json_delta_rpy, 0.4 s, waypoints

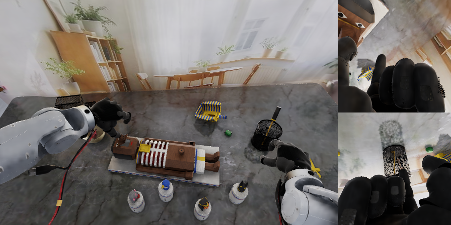R 432 -345 103, 55 46 -69, -66 75 -4, 37, tips -20 -127 217, -6 -166 203, -6 -114 116, 1 -118 100, 4 -112 83. L 528 164 140, -8 -24 -97, 94 -33 0, 43, tips -24 141 199, -14 189 192, -14 134 98, -5 130 90, 3 129 80. Camera 93 -19 711, 66 1 -75, -1 -100 -2

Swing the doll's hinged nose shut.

{"right": {"position": {"x": -9.1, "y": -57.3, "z": -14.5}, "rotation": {"roll": 0.6, "pitch": -0.5, "yaw": -9.8}, "grip": 0.42, "thumb": {"thumb_x": -0.1, "thumb_y": 0.1, "thumb_z": 0.0}, "middle": {"middle_x": 0.2, "middle_y": 0.0, "middle_z": 0.3}, "little": {"little_x": -0.1, "little_y": -0.1, "little_z": -0.2}}, "left": {"position": {"x": -4.4, "y": -21.3, "z": -6.8}, "rotation": {"roll": -0.1, "pitch": 0.0, "yaw": -0.3}, "grip": 0.46, "thumb": {"thumb_x": -0.1, "thumb_y": -0.5, "thumb_z": 0.1}, "index": {"index_x": -0.3, "index_y": 0.4, "index_z": 0.1}, "middle": {"middle_x": 0.1, "middle_y": 0.0, "middle_z": 0.1}}}
